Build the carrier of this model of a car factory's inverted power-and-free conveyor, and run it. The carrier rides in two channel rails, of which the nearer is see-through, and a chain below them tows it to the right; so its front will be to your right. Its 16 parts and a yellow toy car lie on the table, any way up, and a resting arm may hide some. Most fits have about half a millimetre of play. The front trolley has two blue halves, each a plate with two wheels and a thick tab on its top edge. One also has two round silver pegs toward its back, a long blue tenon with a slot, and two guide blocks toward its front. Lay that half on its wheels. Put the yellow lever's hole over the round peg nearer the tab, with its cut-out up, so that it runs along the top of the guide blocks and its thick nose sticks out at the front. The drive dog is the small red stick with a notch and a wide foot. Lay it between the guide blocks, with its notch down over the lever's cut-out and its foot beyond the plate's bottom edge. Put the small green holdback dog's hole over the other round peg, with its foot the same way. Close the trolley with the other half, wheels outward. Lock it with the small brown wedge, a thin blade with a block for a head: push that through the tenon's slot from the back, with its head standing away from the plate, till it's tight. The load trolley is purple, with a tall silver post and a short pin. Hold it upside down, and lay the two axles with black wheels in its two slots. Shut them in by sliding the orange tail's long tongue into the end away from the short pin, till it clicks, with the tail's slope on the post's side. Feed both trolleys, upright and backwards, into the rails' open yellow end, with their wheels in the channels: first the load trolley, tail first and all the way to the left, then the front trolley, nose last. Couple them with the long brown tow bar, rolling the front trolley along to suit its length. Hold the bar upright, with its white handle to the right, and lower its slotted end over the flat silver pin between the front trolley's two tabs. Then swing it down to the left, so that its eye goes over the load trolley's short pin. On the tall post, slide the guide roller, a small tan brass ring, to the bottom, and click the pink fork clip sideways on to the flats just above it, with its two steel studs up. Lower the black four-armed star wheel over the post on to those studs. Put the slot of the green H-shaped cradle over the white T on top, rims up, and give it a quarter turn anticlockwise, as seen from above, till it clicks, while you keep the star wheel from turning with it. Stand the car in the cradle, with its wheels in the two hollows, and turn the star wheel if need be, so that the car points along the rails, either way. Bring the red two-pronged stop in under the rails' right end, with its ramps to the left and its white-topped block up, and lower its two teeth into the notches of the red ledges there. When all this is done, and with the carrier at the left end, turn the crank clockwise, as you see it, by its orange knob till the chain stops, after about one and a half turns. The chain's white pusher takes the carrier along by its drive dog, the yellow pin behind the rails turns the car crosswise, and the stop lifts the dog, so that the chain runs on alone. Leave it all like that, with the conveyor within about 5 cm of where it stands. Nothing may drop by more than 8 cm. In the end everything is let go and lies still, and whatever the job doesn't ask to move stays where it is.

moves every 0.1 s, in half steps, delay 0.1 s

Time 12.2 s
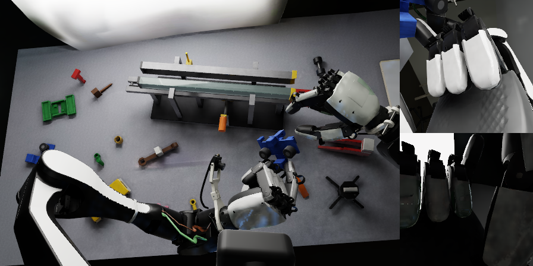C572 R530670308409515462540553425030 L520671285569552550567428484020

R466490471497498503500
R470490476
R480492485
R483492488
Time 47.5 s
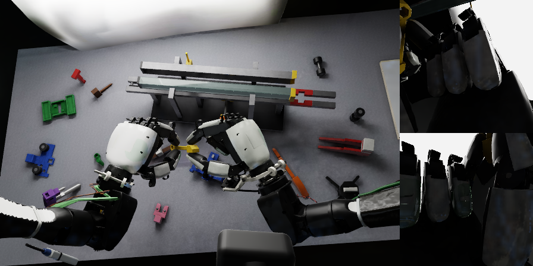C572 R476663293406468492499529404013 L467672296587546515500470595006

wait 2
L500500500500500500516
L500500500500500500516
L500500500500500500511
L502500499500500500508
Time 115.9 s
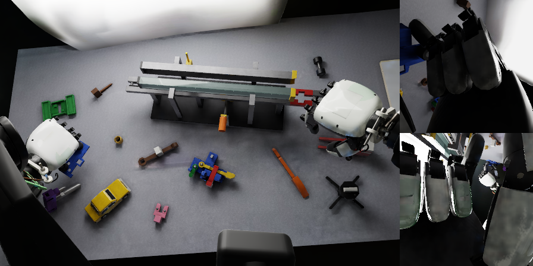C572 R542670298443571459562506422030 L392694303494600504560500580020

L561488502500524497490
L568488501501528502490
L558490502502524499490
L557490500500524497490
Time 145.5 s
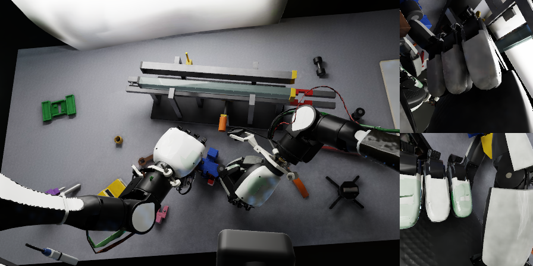C572 R494706287485599508544500590013 L473697291550585486539491592011

L487506497
L490504498
L490504498
L490506498
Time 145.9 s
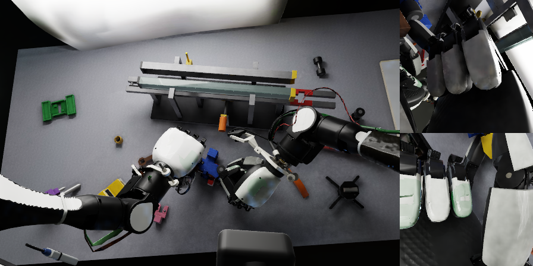C572 R494706286485599508544499590013 L473697291551585486540492591011

L490506498
L490504498
L490504498
L492504499
L493504501
L493502501
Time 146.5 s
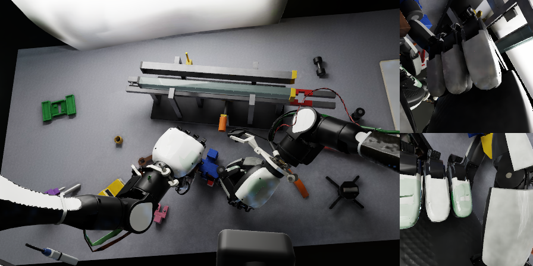C572 R494706286485598508544500590013 L472697290551585485540492591011

L494502499
L494502499
L496502501
L496502501
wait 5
R500500500500502500520 L499500498498500501521
R500500500500502500520 L500500500498500501521
R500500500500500500514 L500500500500500500515
R500500500500500500510 L504494507503500497509
R500500500500500500507 L504496507503500497507
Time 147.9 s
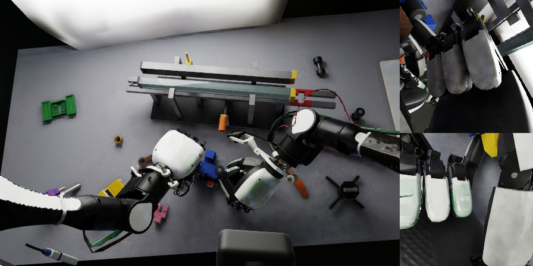C572 R494706286485598508544500590022 L472698289550585483541495591021

R500500500500500500506 L502496506502500499505
R500500500500500500505 L503498503502500499505
R500500500500500500505
R512496496 L503484500
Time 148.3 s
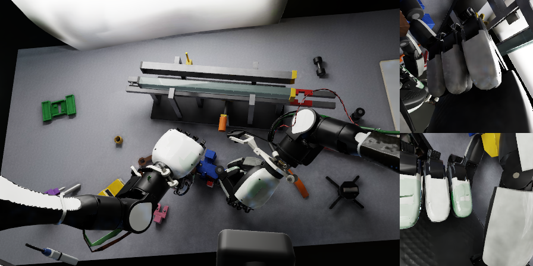C572 R494706286485598508544500590023 L472698290550585484541494591022

R522492489 L503472497
R531490485 L502464499
R533492486 L499466496
R528492487 L497472497
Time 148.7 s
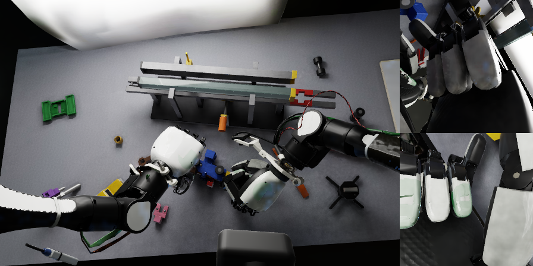C572 R498705283484598508544500590024 L472692290550585484540493591022

R524494491 L499476498
R518494493 L499482498
R516496495 L499484498
R513496494 L499486498
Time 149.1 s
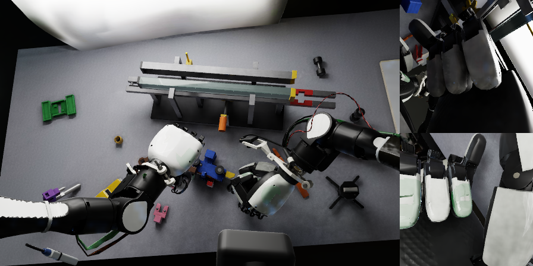C572 R501704282485598508544500590024 L472688289550585484540493591022

R515496493 L499484498
R514494491 L499484498
R509496495 L500490500
R504498499 L500496500
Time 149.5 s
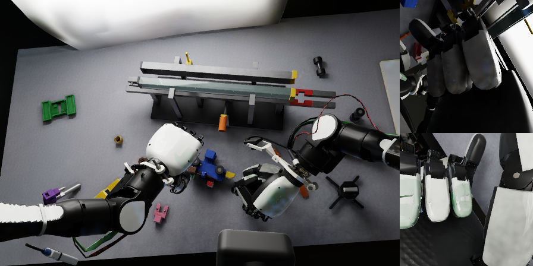C572 R503703280485599508544500590024 L472686289550585484540493591022

hold
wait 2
R516490500489510499500
R530480499479520499500
R545478505475528497500
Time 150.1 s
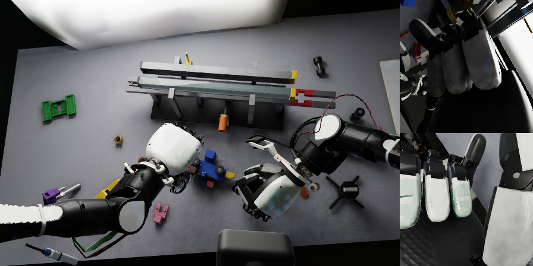C572 R504701281484599502550507587024 L472686289550585484540493591022

R550480508473530496500
R555482514473530496500
R555482517473530496500
R556484519473530496500
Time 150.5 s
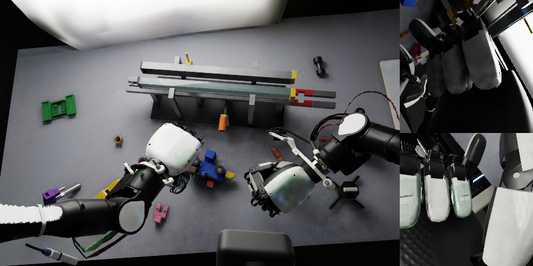C572 R512696282483597485566522572024 L472686289550585484540493591022

R555484517475530497500
R555486517475530497500
R555488517473530496500
R554490518473530496512
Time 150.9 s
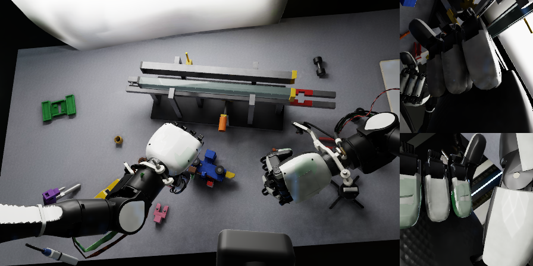C572 R521693285479593470579534550024 L472686289550585484540493591022

R552490520473528496512
R552490520473528496510
R552490522473530496507
R552492522473530496506
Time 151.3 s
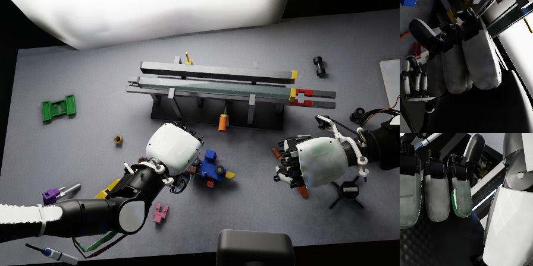C572 R529690289472586457588541525030 L472686289550585484540493591022

R553494524475528497505
R553496524475528497505
R551498525473530496505
R553500527473530496500
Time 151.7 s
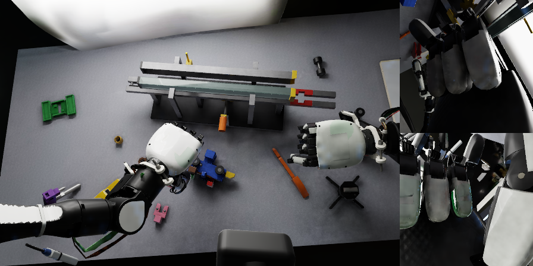C572 R538688294462577448590543499031 L472686289550585484540493591022

R552500530473530496500
R554502531475530495500
R551502531475528495500
R548506531473528496500
